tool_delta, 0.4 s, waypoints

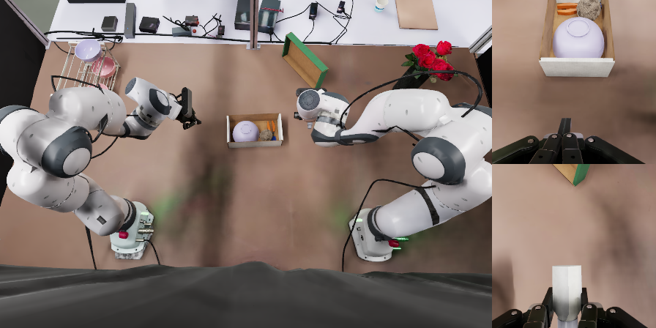R 282 1091 593, 24 92 30, 97 -21 -14, 31. L -231 1089 577, 53 85 3, 5 0 -100, 0. Camera 1219, -1 95 32, 100 1 0

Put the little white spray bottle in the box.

R500436493504496487469 L500500500500500500499
